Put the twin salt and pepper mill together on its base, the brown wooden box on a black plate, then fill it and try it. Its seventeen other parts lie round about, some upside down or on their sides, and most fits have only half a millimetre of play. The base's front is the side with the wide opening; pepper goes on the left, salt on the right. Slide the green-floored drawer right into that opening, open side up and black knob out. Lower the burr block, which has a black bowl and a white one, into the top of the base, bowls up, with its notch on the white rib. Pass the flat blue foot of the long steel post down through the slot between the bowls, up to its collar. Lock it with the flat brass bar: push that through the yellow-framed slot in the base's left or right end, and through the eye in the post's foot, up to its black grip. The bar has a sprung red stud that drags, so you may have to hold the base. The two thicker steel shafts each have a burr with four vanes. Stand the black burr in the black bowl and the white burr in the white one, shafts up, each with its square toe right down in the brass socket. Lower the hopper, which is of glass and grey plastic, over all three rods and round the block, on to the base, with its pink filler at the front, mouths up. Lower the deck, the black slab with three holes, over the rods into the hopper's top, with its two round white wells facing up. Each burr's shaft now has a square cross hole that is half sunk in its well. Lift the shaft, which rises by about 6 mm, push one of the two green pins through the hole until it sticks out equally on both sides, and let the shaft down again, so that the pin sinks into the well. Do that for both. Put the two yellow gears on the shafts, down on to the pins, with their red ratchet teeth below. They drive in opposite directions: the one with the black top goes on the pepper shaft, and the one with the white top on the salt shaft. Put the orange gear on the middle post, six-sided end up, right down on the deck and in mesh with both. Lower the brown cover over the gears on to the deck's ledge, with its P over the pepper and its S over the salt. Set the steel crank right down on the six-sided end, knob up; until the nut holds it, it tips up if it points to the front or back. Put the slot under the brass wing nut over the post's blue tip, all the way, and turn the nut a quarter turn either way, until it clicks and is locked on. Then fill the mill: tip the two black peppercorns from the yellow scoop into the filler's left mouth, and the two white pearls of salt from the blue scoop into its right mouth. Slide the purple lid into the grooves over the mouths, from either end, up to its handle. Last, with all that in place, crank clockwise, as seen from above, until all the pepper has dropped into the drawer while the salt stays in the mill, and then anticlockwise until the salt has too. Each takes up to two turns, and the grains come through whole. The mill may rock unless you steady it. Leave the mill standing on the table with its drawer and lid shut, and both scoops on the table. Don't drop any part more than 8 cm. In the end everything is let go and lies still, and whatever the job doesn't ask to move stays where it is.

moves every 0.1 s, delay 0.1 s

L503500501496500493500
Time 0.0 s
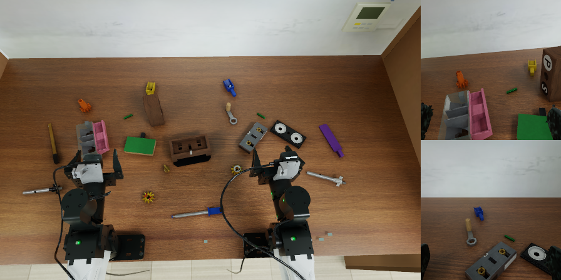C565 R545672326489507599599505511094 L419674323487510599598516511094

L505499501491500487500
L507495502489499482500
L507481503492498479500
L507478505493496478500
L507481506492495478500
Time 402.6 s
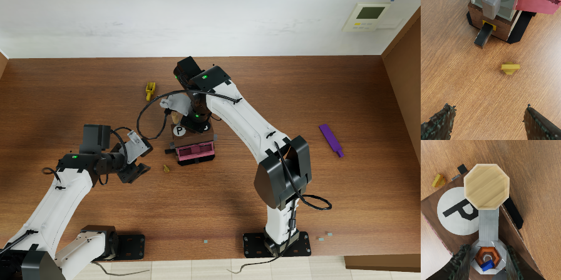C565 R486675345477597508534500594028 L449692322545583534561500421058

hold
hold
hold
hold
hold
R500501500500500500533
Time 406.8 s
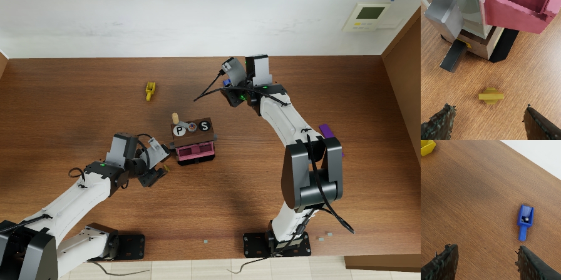C565 R516676385459566563579490561048 L461702323546581536560501420058

R521545516500510510500 L500506500498498502500
R520547514499509510500 L500506500498498502500
R518543512499508510500 L499506500498498501500
R517543511499508509500 L499505500498497501500
R516543510499507509500 L499505500498497501500
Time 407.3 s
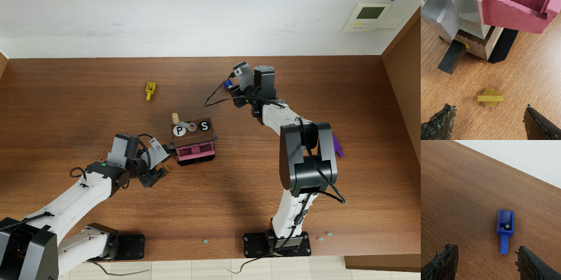C565 R523689395461555574586493551048 L462703323546581536559501420058

R512538505497506507500 L499505500498497501500
R511536502496505506500 L499505500498498502500
R509530503498504505500 L499504500498498502500
R509528503498504505500 L499502501
R508525499496503504500
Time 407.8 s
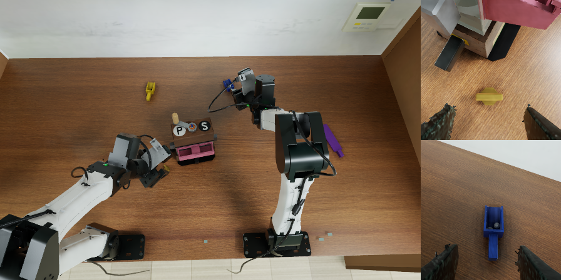C565 R526700400462549579589496545048 L461704323545582535561500421058

R504521499496502504500
R501517501497502503500
R499516502497501503500
R499514503497501502500
R498509505
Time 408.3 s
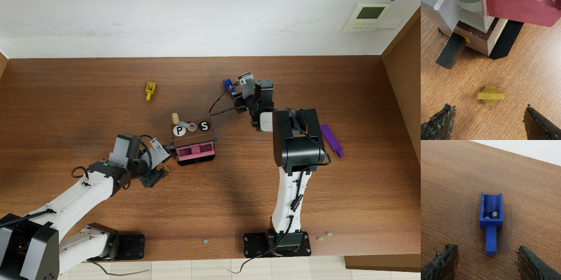C565 R527707400463551578590498544048 L461705323544583535562501421058

R496505508
R496504509
R498502508 L501498501
R499501506 L501498501
R499499506 L501498501
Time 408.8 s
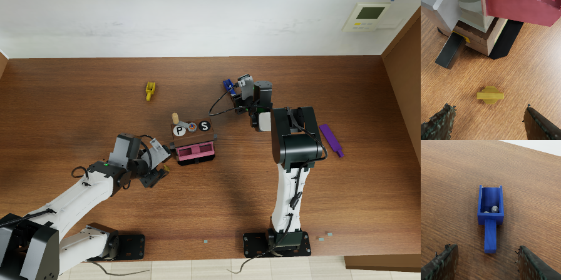C565 R527710401463551577590499544048 L461705323544583535561500421058

R499498506 L500498502
R499498505 L500498502
R499499503 L500498502
R499499502
hold
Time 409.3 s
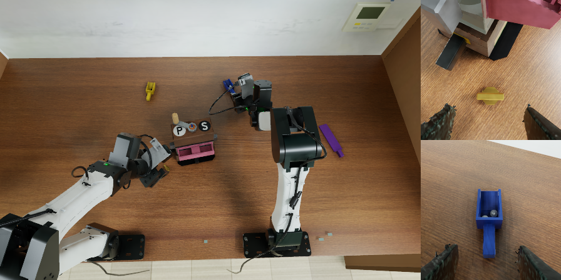C565 R527709402463551578590500543048 L461705323544583535561501421058

hold
hold
hold
L501504501
L502507501
L503510502
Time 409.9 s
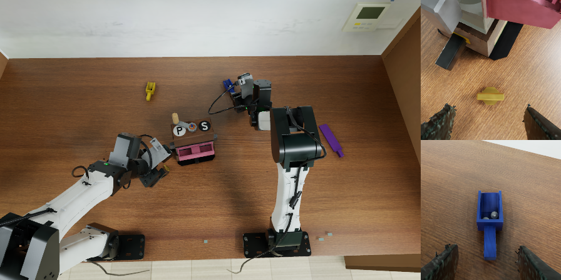C565 R527709403463550578590500543048 L461705323544583535561500421058

L504512502
L504515499
L503517497
L501515494
L500516492497499501500
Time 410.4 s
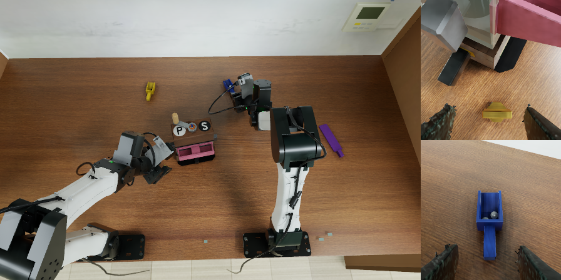C565 R527709403463550578590500543048 L463707327545581537561502421058

L500516492
L499517492497499501500
L499518491497499501500
L499518492497499501500
L499517491497499501500
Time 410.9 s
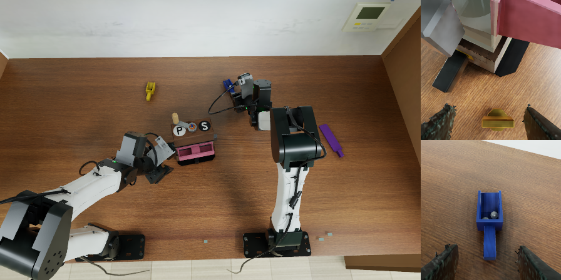C565 R527709403463550578590500543048 L464709328546581537561502421058

L498515490497499501500
L498512490497499501500
L498511490
L497510491
L497509491
L497510491
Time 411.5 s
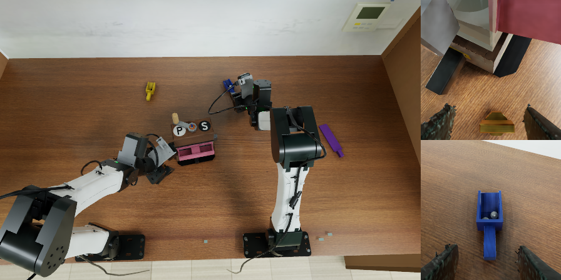C565 R527709403463550578590500543048 L465711327546581536561501421058

L498508493
L499505496
L499502498
hold
hold
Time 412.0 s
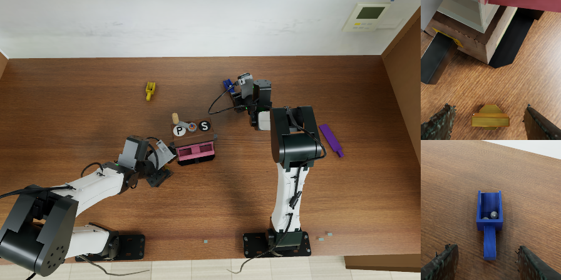C565 R527709403463550578590500543048 L464713325545582535562500421058

hold
hold
L500499500501500500460
L500499500501500500460
L500499500500500500463
L500499500500500500473
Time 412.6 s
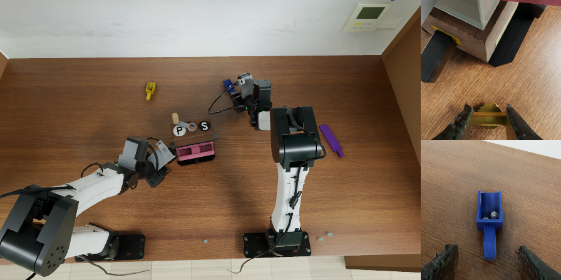C565 R527709403463550578590500543048 L464714325545582535562500421028

L501499500500500500473
L501499500500500500473
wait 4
L496488498
L491478495
L488467497
L489459503506501498490
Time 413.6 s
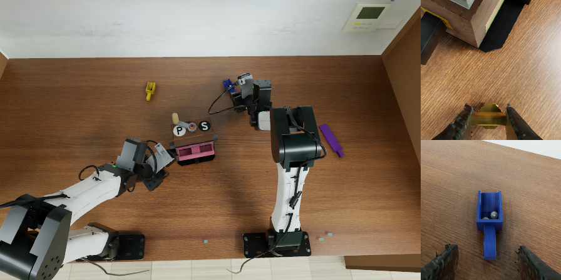C565 R527709403463550578590500543048 L462712321543585531562497422028

L487446508507503497490
L485436510507506497490
L487427515509509497490
L490424517510512496490
L498424519510514496490
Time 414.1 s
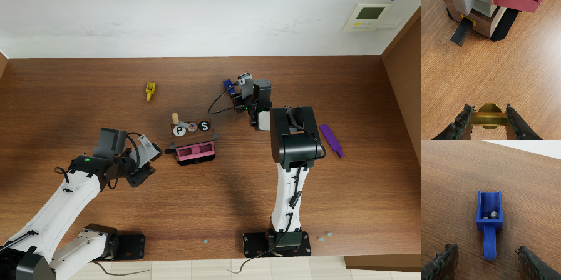C565 R527709403463550578590500543048 L454692319542586529562496422028

L505424521510516496490
L518429525508519496490
L525434527507519496490
L533439529507520497490
L538442528506520496490
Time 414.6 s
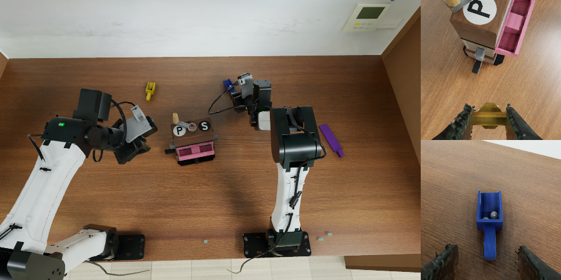C565 R527709403463550578590500543048 L457665326548584525547499412028

L540456527506518496490
L540469526505515496490
L536480519503513497490
L537491518502510497490
L538500518502509497490
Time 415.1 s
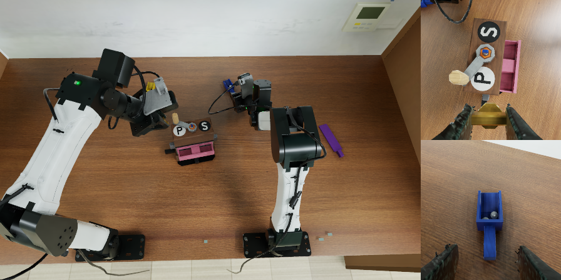C565 R527709403463550578590500543048 L472652336554583518529502404028

L528501514502506497490
L526504514502504497490
L526503515502503497490
L523503513501503498490
L518508512
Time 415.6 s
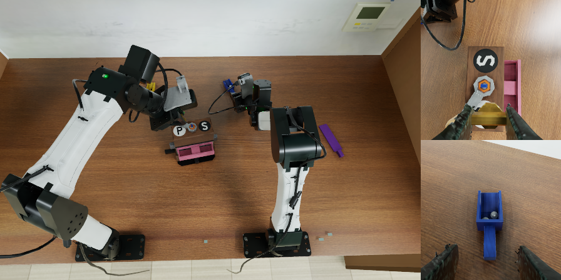C565 R527709403463550578590500543048 L483655340556582514521502402028

L513508511
L511509510
L507511505
L504515503
L502515503
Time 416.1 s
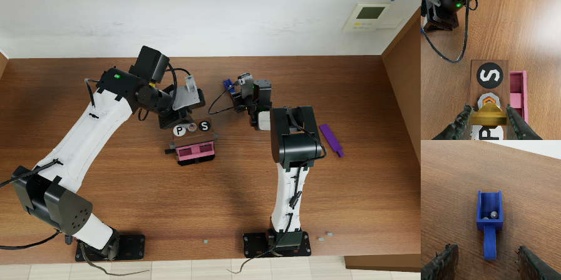C565 R527709403463550578590500543048 L487657343557581515520504402028

L502516503
L502516503
L501515503
L501514502
L501510502
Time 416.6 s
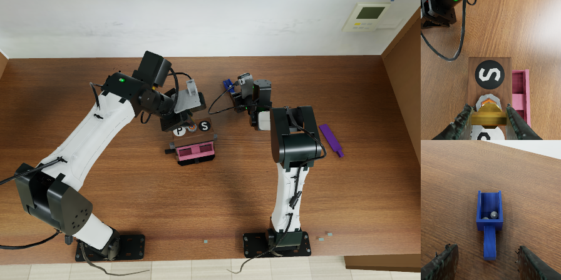C565 R527709403463550578590500543048 L487662343556581515520503402028

L501506502
L501504502
L501504502
L501504502
L501503502
